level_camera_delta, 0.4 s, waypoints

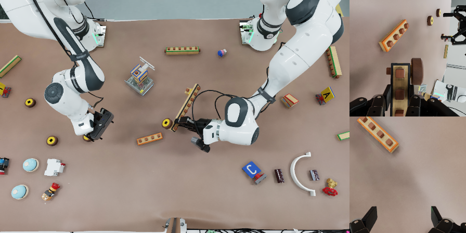R -341 940 284, 18 98 -6, -49 3 -87, 86. L 2 927 316, -80 50 33, -48 -87 14, 31. Camera 1038, -2 94 35, 100 2 0

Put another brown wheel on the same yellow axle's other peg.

R422522496508520513499 L500500500500500500469
